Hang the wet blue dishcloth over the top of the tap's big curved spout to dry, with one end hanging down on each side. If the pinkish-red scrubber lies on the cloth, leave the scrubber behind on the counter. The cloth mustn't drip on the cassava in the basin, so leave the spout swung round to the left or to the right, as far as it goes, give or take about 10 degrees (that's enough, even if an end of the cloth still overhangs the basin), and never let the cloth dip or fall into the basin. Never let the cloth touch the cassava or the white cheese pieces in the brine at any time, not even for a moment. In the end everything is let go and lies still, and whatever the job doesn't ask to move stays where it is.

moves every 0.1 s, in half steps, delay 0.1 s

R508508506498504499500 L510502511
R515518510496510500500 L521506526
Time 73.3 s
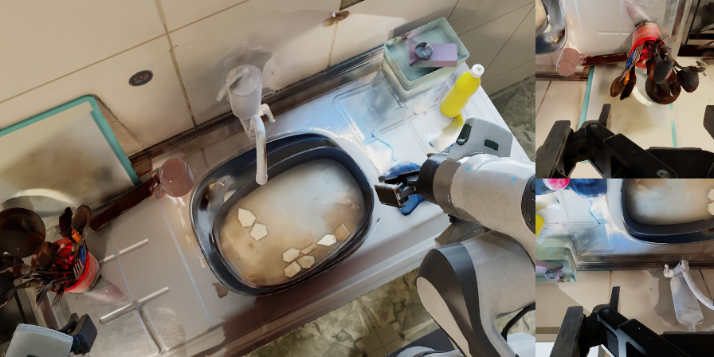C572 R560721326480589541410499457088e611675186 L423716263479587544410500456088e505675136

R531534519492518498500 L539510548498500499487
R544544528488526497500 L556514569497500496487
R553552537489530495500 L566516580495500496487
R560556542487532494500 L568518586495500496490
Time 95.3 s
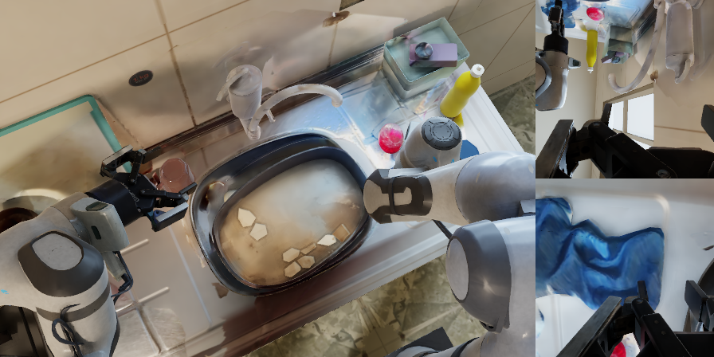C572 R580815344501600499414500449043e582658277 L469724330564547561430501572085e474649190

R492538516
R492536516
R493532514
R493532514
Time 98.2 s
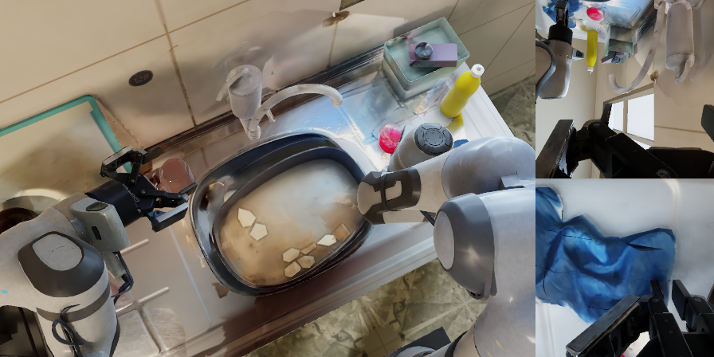C572 R579824347500600502413501451018e581663286 L469724330564547561430501572085e474649189

R502514487496498500483
R508514488496498500491
R508514488496498500491
R508514488496498500491
R508514488
R508514488
R508514488
R508514488
R508514488
R508514488
R508514488
R508514488
R508514488
R508514488
R508514488
R508514488
R508514488
R508514488
R508514488
R508514488
R508514488
R508514488
R508514488
R508514488
R508514488
R508514488
R508514488
R509508486
R509504486
R512486488
R514470489
R518442491
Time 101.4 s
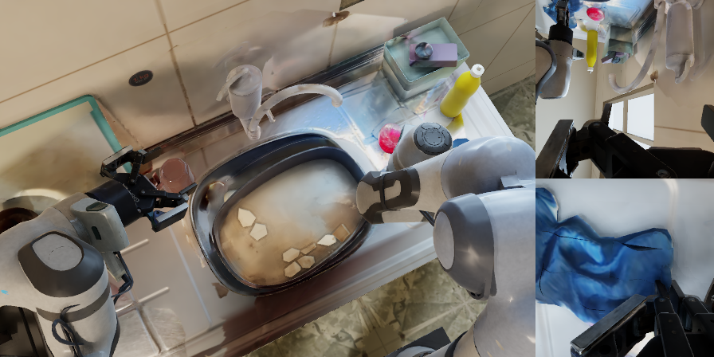C572 R578824347500600501413500451009e581663285 L469724330564547561430501572085e474649189

R523414493
R530378497
R534352499
R541334498502496501491
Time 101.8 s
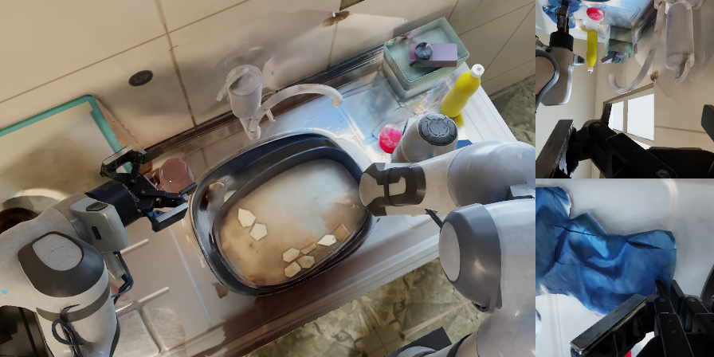C572 R580817348500600500412499452009e582660280 L469724330564547561430501572085e474649189

R545328495
R548326492504496500491
R551328491506496501491
R554328495506494501491
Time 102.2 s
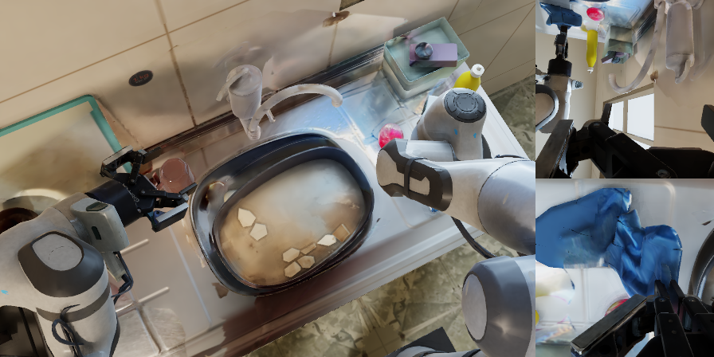C572 R584795351498600501412499452009e584652263 L469724330564547561430501572085e474649189

R555328496504494500491
R549328495504490500491
R540332495505486498491
R525332494506478496492
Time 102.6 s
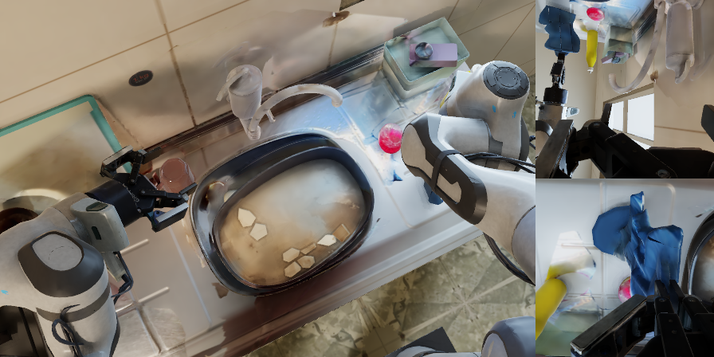C572 R589772353496600504413498451009e586649247 L469724330564547561430501572085e474649189

R513334491506472496492
R498336490507466495492
R486338489508460493492
R473338487508454493492
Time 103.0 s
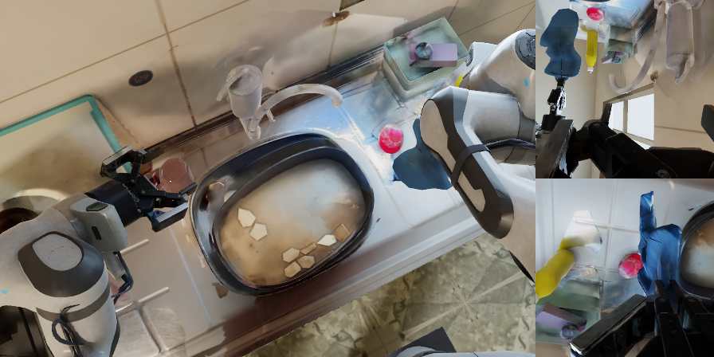C572 R589750355494600507420500440009e587649236 L469724330564547561430501572085e474649189

R467336486509450491492
R466338488509450491492
R468340487509450491492
R473346491509450491492
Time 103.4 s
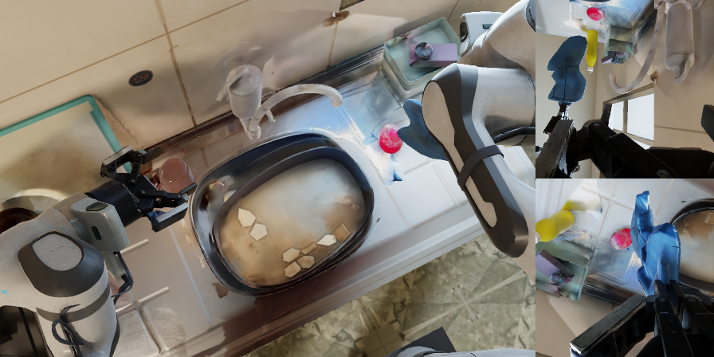C572 R579725357492599512439504421009e588649229 L469724330564547561430501572085e474649189

R476350495509452491492
R480364508508452493492
R484376524508454493492
R494404546507456495492
